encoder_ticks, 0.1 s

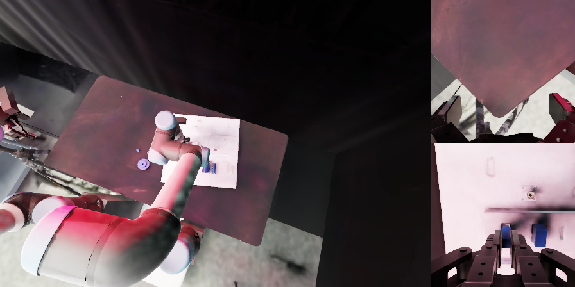R joints -174 -79 124 -136 -90 -6, 443 -72 51, 0 0 -100, 21 -98 0, 9. L joints -169 -117 116 -90 -90 53, 271 440 298, 0 0 -100, -67 -75 0, 85. Camera 216 -334 976, 29 9 -95, 30 -96 0
65,1153,3463,502,1025,1976,9,126,720,3371,1027,1025,2649,85

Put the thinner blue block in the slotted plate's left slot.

64,1158,3466,496,1025,1976,0,126,720,3371,1027,1025,2649,85
